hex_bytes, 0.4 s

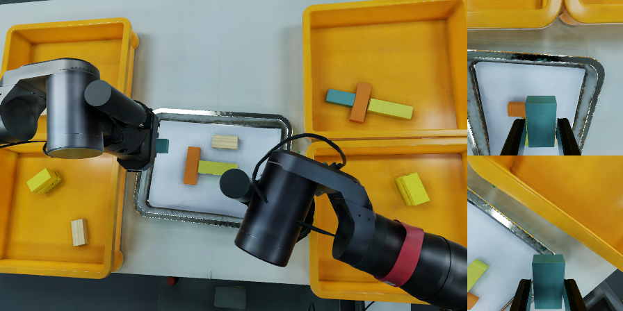R -2 619 5, 1 100 -1, 57 -1 -82, 29. L -267 607 134, 0 100 1, 5 -1 100, 29. Camera 720, -15 97 17, 99 15 0

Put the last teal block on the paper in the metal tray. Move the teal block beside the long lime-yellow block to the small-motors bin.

4FA384814810800B7CFFFBF5AE37F37FD7FA77DFFF
